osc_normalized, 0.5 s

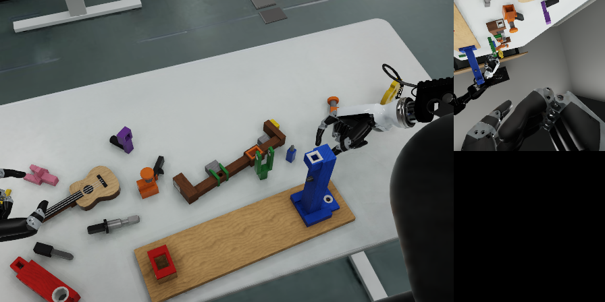R 471 -154 88, -21 96 -19, 91 12 -40, 38, tips -46 120 180, -50 179 197, -52 124 145, -72 130 134, -91 136 124. L 432 362 215, 50 -85 -15, 84 45 29, 51, tips 51 104 186, 54 188 196, 55 125 144, 76 130 135, 96 133 126. Camera -14 172 858, 56 -15 -82, -26 -97 0

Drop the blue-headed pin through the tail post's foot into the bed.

[0.119, 0.075, -0.017, -0.299, -0.365, 0.327, 0.05, 0.000, 0.000, 0.000, 0.000, 0.000, 0.000, 0.000, 0.000, 0.000, 0.000, 0.000, 0.000, 0.000, 0.000, 0.000, 0.000, 0.000, 0.000, 0.000, 0.000, 0.000, -0.20, 0.000, 0.000, 0.000, 0.000, 0.000, 0.000, 0.000, 0.000, 0.000, 0.000, 0.000, 0.000, 0.000, 0.000, 0.000]
